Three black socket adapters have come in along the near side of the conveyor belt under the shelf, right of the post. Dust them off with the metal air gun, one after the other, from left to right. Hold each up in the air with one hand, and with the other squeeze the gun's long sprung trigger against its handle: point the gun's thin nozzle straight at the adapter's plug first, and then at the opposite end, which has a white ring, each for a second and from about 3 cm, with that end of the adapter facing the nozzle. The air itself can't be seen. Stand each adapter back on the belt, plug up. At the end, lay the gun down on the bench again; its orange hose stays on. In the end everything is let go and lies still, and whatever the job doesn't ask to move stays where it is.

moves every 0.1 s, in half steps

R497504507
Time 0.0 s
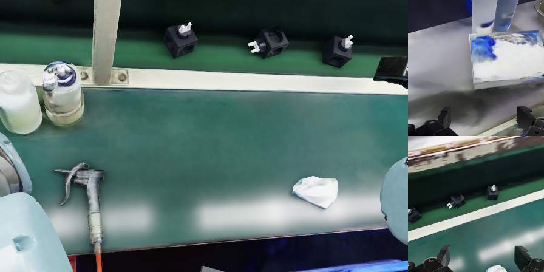C565 R606615323511589545597499478087 L429575368512587547597500476088

R493514524500496500500
R484532550502492500500
R474554581502488500500
R461578608502482500500
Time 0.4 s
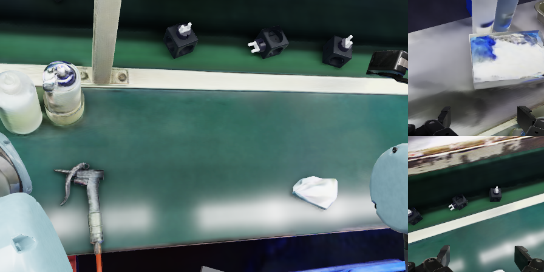C565 R604618329510588546598499480087 L429575368512587547597500476088

R449602631504478501500
R440624645504474501500
R431646651504470501500
R426662648506468501500
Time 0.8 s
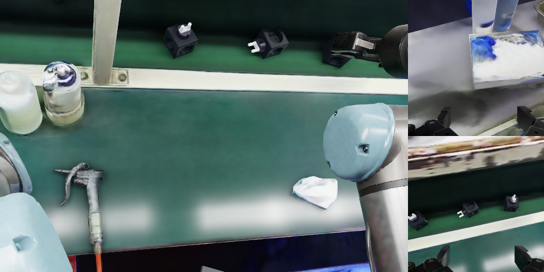C565 R598632345505588548600500490087 L429575368512587547597500476088

R422676638506466499500
R419682623508466498500
R419684604508466498500
R423680585508468498500
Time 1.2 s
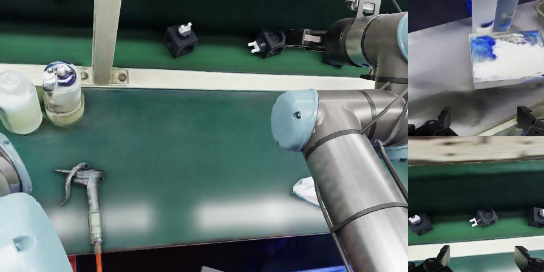C565 R588653361498586551600500504087 L429575368512587547597500476088

R428670566506470499500
R436654548506472501500
R445632532506476501500
R455608519504480499500
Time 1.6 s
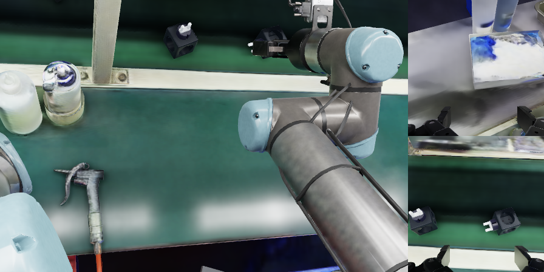C565 R581672368492585553599499516087 L429575368512587547597500476088

R467578511504486499500
R478550504502490500500
R488530502502494500500
R492516500
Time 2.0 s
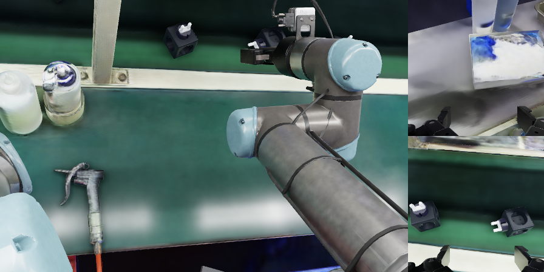C565 R578679369490584553598499521087 L429575368512587547597500476088

R496508501
R498504500
hold
R493506504
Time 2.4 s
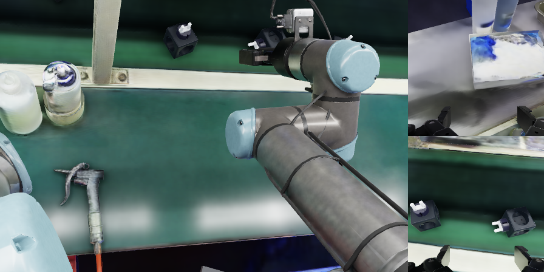C565 R577680369490584553598499521087 L429575368512587547597500476088

R478512513504494501500
R456524525509488504500
R430536539516482507500
R405548546520474510500
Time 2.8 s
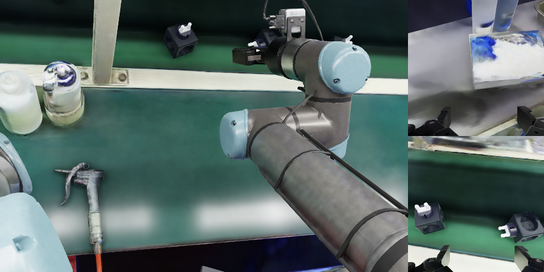C565 R573683372486582556597499525087 L429575368512587547597500476088

R387556547525470513500
R374560542527466513500
R370562533529464514500
R371558520529464512500
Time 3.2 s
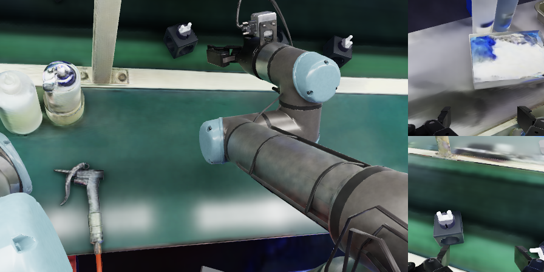C565 R558690377474574562592501538087 L429575368512587547597500476088

R383552507529466512500
R402544500525472511500
R425532495518478509500
R452520495511486506500
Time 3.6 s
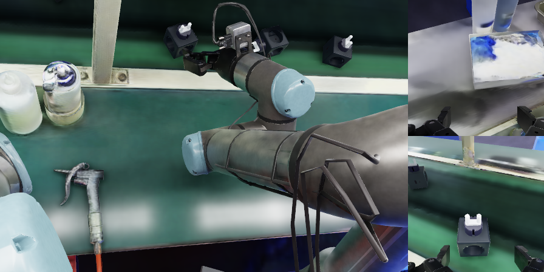C565 R546695378463566565587500549087 L429575368512587547597500476088

R473512495507492503500
R485506499
R494502499
hold
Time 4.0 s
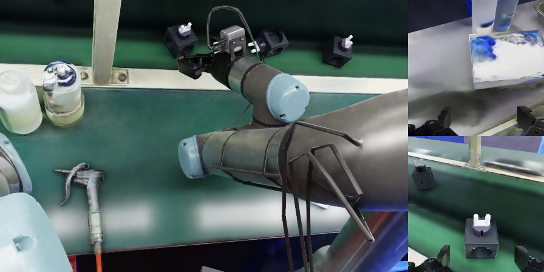C565 R543696378460564566586500552087 L429575368512587547597500476088

hold
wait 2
R486522523
R464564564500498500500
R452586585
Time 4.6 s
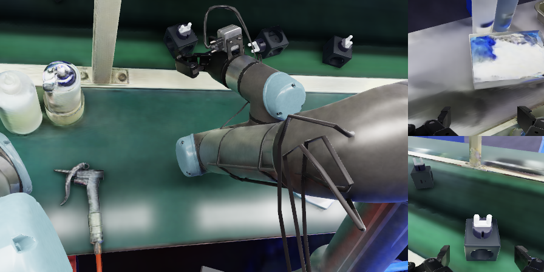C565 R541699380460564565585500552087 L429575368512587547597500476088

R456576576
R470556553
R482532530
R491516516
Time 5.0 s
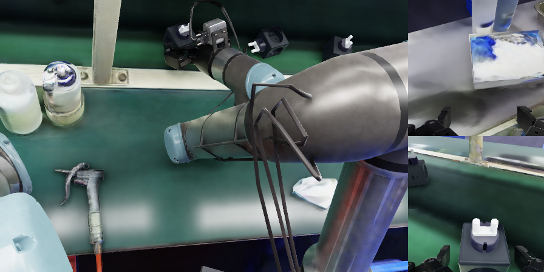C565 R537707388460564565585500553087 L429575368512587547597500476088

R495506507
R499502504
hold
hold
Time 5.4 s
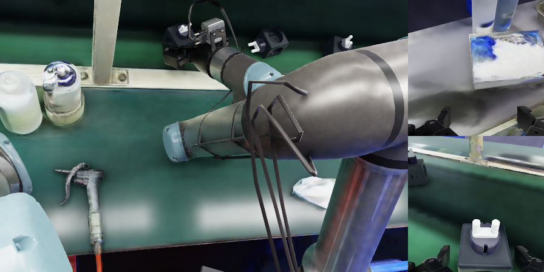C565 R537707388460564565585500553087 L429575368512587547597500476088

hold
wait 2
R500498500500500500460
R500498500500500500460
R500498498500500500460
